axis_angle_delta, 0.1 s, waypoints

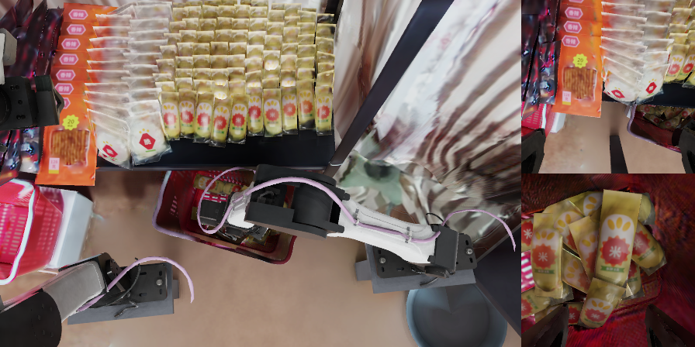R 154 22 -206, 19 -17 -97, -63 -77 1, 51. L 271 351 296, 43 -2 -90, 0 -100 3, 90. Camera -25 25 840, 27 -3 -96, -10 -100 0

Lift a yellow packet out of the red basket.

right position: 0.4 -0.7 -2.5; rotation: 0.97 -0.21 0.11 0.3; gripper: 5.0
left position: 0.0 0.0 0.0
